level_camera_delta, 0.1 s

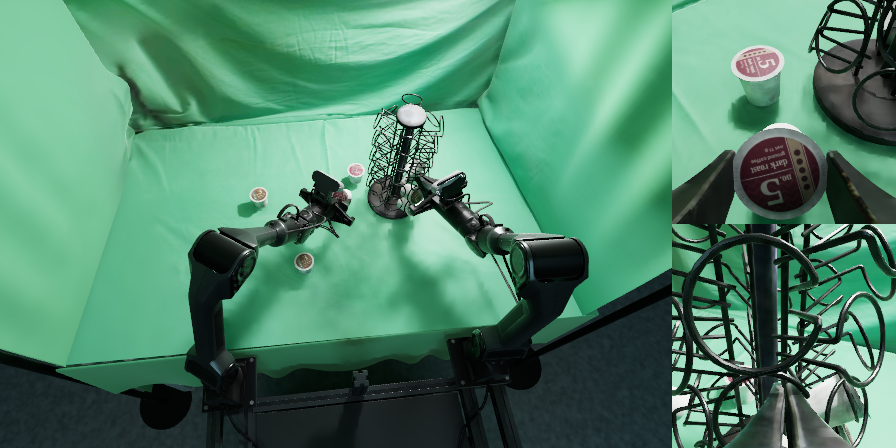R 202 819 580, -52 16 84, 85 0 52, 0. L 0 918 590, 47 52 71, 82 3 -57, 49. Camera 991, -1 87 49, 100 1 0

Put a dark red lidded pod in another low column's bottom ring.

R504500496500499501500 L518488479514508487495
